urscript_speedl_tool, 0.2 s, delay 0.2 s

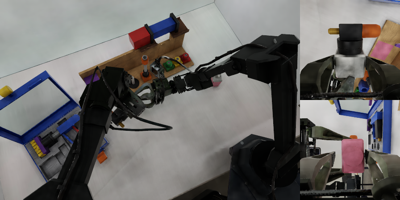R -63 608 224, -94 0 -35, 1 100 -2, 55. L -82 603 204, 0 100 0, -73 0 68, 58. Camera 763, -1 94 35, 100 1 0

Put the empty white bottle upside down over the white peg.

speedl(in_tool([0.000, -0.003, 0.000, 0.00, 0.00, 0.02]), a=5) # right
rq_move(202) # right
speedl(in_tool([0.003, 0.002, 0.001, 0.00, 0.00, 0.00]), a=5) # left
rq_move(194) # left
